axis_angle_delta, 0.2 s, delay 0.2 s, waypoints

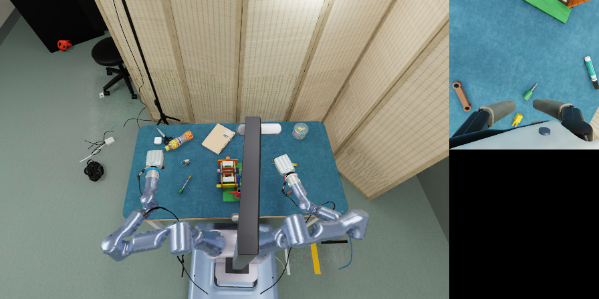R 409 -241 208, 28 11 -95, 88 37 30, 20, tips -6 74 132, -4 119 139, -12 86 85, -30 86 81, -49 91 78. L 415 382 278, 25 -12 -96, 96 14 24, 23, tips -8 71 134, -6 119 141, 5 86 85, 23 87 81, 41 93 78. Camera -154 43 1403, 49 1 -87, -1 -100 -1

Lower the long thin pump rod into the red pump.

right position: -2.3 -4.4 4.2; rotation: -0.78 -0.28 0.56 10.6; gripper: 2.6; thumb: 0.0 0.1 0.0; index: 0.0 -0.1 0.0; ring: 0.0 0.0 0.0; little: 0.0 0.0 0.0
left position: 0.6 0.5 -2.9; rotation: -0.46 0.22 0.86 11.6; gripper: 2.7; index: 0.0 -0.2 -0.1; middle: 0.0 0.0 0.0
